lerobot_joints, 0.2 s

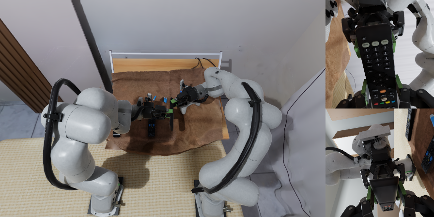R joints -22 35 23 -109 57 79 -49, 459 -61 185, -50 87 0, 0 0 -100, 50. L joints -13 8 -1 -146 -103 96 67, 391 -54 186, 0 -100 0, 0 0 100, 51. Camera -121 -5 1112, 51 0 -86, 4 -100 2
{"right_j1.pos": -22.0, "right_j2.pos": 34.6, "right_j3.pos": 23.4, "right_j4.pos": -108.6, "right_j5.pos": 57.1, "right_j6.pos": 79.3, "right_j7.pos": -49.1, "right_grip.pos": 57, "left_j1.pos": -12.8, "left_j2.pos": 8.4, "left_j3.pos": -1.4, "left_j4.pos": -146.4, "left_j5.pos": -102.9, "left_j6.pos": 96.4, "left_j7.pos": 66.6, "left_grip.pos": 58}

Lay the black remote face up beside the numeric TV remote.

{"right_j1.pos": -21.9, "right_j2.pos": 34.5, "right_j3.pos": 23.4, "right_j4.pos": -108.9, "right_j5.pos": 57.2, "right_j6.pos": 79.3, "right_j7.pos": -49.2, "right_grip.pos": 89, "left_j1.pos": -12.8, "left_j2.pos": 8.3, "left_j3.pos": -1.7, "left_j4.pos": -146.3, "left_j5.pos": -103.0, "left_j6.pos": 96.5, "left_j7.pos": 66.5, "left_grip.pos": 12}
